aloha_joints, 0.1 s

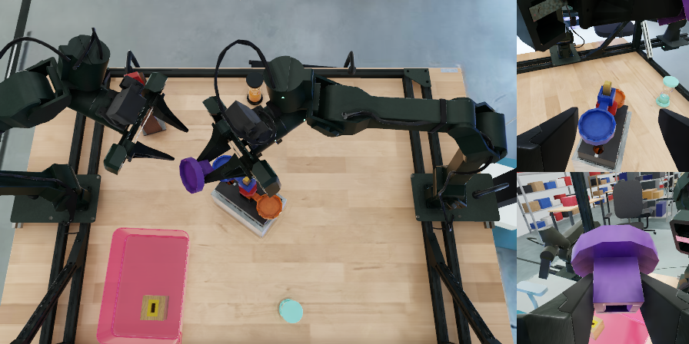R joints -6 104 98 -4 -41 -1, -43 82 374, -55 82 -14, 83 54 -13, 26. L joints 29 61 65 -38 44 25, 28 145 323, -33 -85 -41, -93 37 0, 55. Camera -226 -8 932, 31 0 -95, 0 -100 -1
[0.513, 1.067, 1.140, -0.662, 0.776, 0.437, 0.69, -0.100, 1.812, 1.707, -0.066, -0.716, -0.018, 0.32]

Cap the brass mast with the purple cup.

[0.511, 1.068, 1.141, -0.655, 0.781, 0.449, 0.69, -0.096, 1.810, 1.713, -0.075, -0.708, -0.016, 0.00]
